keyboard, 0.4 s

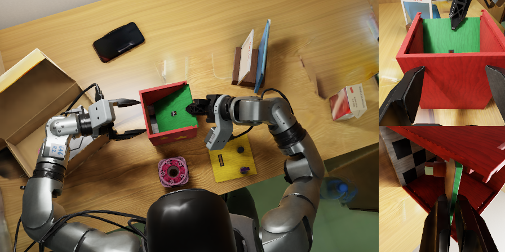R 3 831 202, -72 67 15, -69 -71 -16, 4. L -116 823 182, 94 28 22, 22 0 -97, 59. Camera 942, 0 98 19, 100 0 0

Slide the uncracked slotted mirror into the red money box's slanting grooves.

R> a5 f5 s1 x4
